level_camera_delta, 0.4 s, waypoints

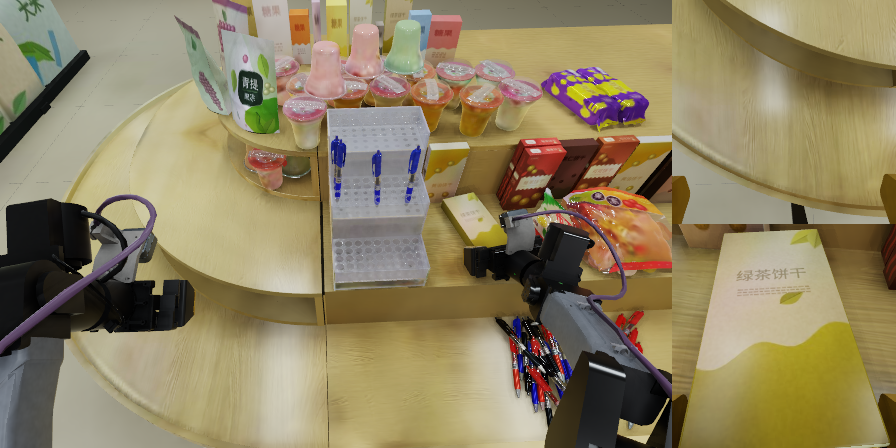R 321 614 468, -17 49 85, 98 -1 20, 92. L -277 468 259, 0 87 49, 100 -1 1, 93. Camera 777, -1 75 66, 100 1 0

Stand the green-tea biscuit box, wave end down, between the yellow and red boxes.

R500501499499501500494 L500500500500502500501
